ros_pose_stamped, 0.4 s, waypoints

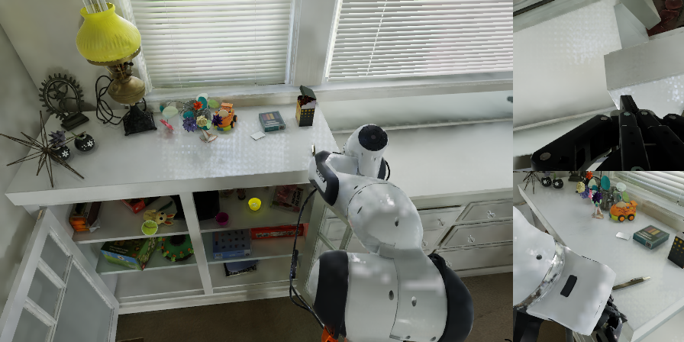R 576 -411 41, 50 -32 -80, 60 80 5, 0. Camera -16 192 793, 64 -29 -71, -41 -91 1
pose: {position: {x: 0.5757, y: -0.4108, z: 0.0412}, orientation: {x: 0.308, y: 0.899, z: -0.075, w: 0.303}}
gripper: {position: 0.0000}

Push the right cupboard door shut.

pose: {position: {x: 0.4356, y: -0.4530, z: -0.0162}, orientation: {x: 0.372, y: 0.926, z: 0.005, w: 0.065}}
